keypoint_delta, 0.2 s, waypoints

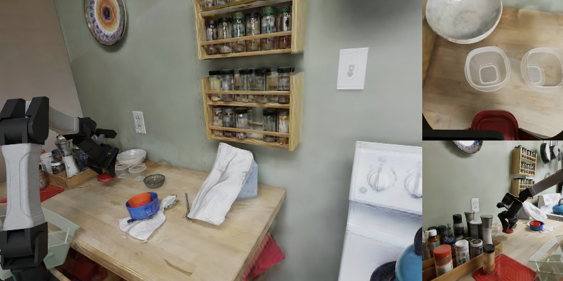R -470 432 909, 24 82 52, 91 0 -41, 65. Camera 494, -3 33 94, 100 8 0

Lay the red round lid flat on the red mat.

R441485458464503485466503531
